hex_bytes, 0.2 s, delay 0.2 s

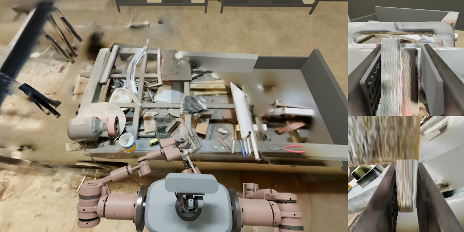R 56 1299 465, -41 1 91, 72 62 32, 12. L 81 1151 523, 90 15 41, 41 0 -91, 27. Camera 1318, -1 84 54, 100 1 0

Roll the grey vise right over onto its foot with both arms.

7E17FA81080D8028D8FFF7D17F188D80271B809FFF
